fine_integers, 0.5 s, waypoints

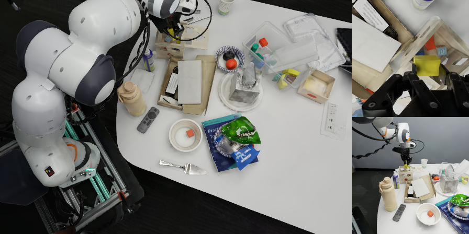R 629 242 208, 3 0 -100, 2 100 0, 43. Camera 280 -306 1076, 15 23 -96, 84 -55 0
62905,24159,20821,256,31122,62,4280

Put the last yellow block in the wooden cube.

65753,27701,19726,315,31417,38,309
